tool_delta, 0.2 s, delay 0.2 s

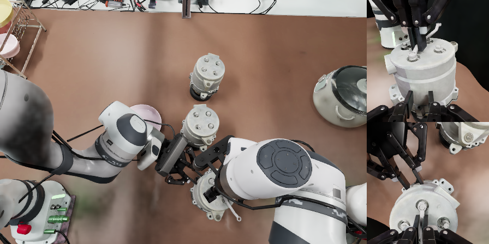R 112 624 43, -9 99 -3, 83 10 56, 7. L 54 686 77, 72 51 -47, -54 0 -84, 27. Camera 838, 2 93 37, 100 -2 0

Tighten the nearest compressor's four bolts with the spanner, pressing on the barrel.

R499490501504499559493 L503506499498501499501
